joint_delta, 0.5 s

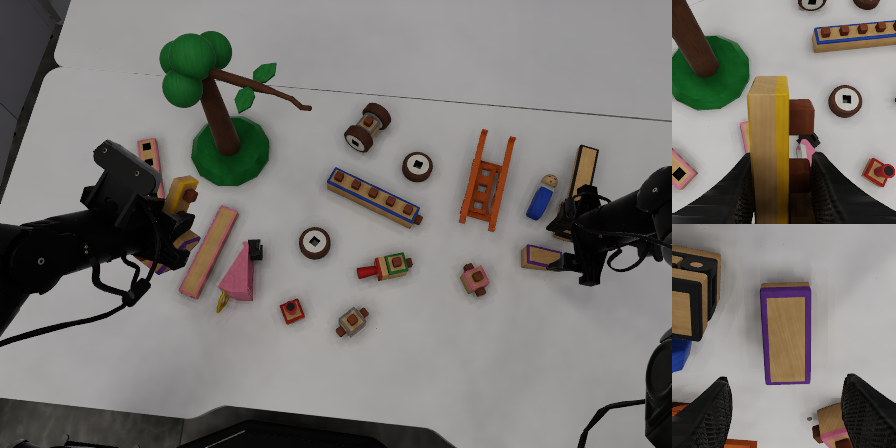R joints -11 123 -89 17 64 71, 413 -321 73, 1 25 -97, -100 -1 -1, 54. L joints -12 71 -53 -18 40 27, 320 211 241, 54 -31 -79, -45 -89 4, 27. Camera 108 -23 870, 34 5 -94, 15 -99 0

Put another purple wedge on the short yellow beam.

R506517517506468485501 L500500500500500500489
